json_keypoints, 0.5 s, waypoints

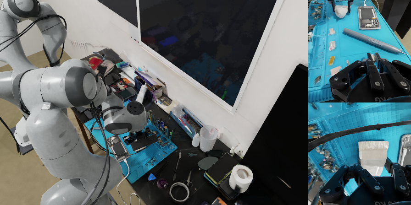R 331 -113 17, 5 13 -99, -96 27 -1, 55. L 280 128 21, -17 -80 -58, -98 21 0, 13. Camera -3 -650 1057, 42 50 -76, 77 -64 0
{"right": {"points": [324.7, -128.7, 135.7, 367.1, -123.5, 17.4, 294.5, -103.2, 16.3]}, "left": {"points": [300.1, 223.5, 90.3, 264.1, 131.3, 20.5, 295.9, 124.6, 20.5]}}

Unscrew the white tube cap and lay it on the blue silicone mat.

{"right": {"points": [325.1, -127.9, 133.7, 348.7, -117.4, 15.2, 314.1, -107.7, 14.6]}, "left": {"points": [299.6, 222.1, 88.1, 269.1, 128.7, 18.5, 288.7, 124.4, 18.5]}}
